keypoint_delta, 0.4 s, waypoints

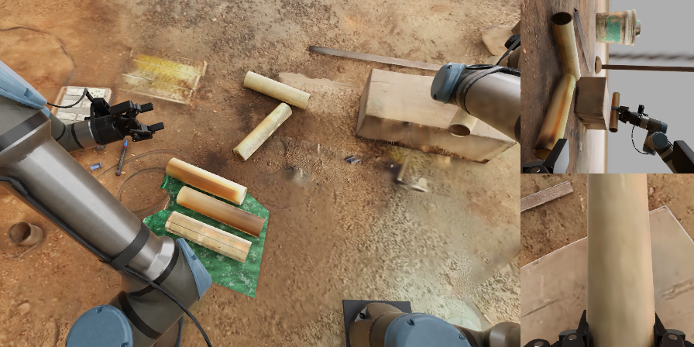R 607 639 529, 24 91 34, 80 0 -59, 48. L -303 653 485, 95 0 32, 0 -100 0, 87. Camera 825, -1 91 42, 100 2 0

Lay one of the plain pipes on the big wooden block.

R500515500483500511516500487 L500500500500500500500500500
